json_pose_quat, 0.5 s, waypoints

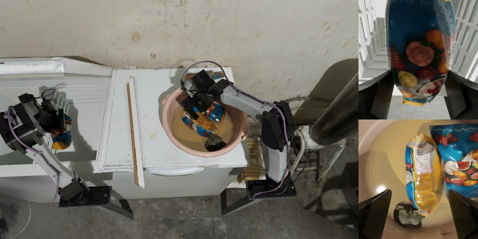R 355 -98 462, 30 35 -89, 74 -67 -2, 87. L 347 611 331, 30 -3 -95, 10 -99 6, 72. Camera -172 21 1338, 48 -3 -88, -4 -100 1
{"right": {"position": [0.355, -0.098, 0.462], "rotation": [0.102, -0.890, -0.390, -0.212], "gripper": 0.087}, "left": {"position": [0.347, 0.611, 0.331], "rotation": [0.021, 0.987, 0.055, 0.149], "gripper": 0.072}}

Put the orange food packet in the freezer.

{"right": {"position": [0.342, -0.123, 0.437], "rotation": [0.074, -0.898, -0.399, -0.168]}, "left": {"position": [0.363, 0.632, 0.339], "rotation": [-0.005, 0.982, 0.047, 0.183], "gripper": 0.033}}
